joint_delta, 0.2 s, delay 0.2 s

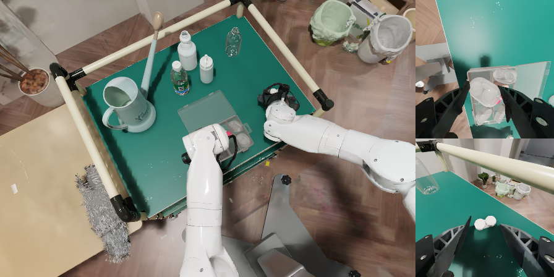R joints -16 -73 -17 -44 134 -10 -61, 659 -287 39, 54 -53 -65, -71 -71 -1, 68. L joints 23 -79 -32 -49 -149 -25 85, 565 68 87, 11 -11 -99, 99 -9 12, 58. Camera 390 166 940, 25 -13 -96, -49 -87 -1

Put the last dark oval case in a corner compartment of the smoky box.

R464449502624503534558500 L506497532525464501468459
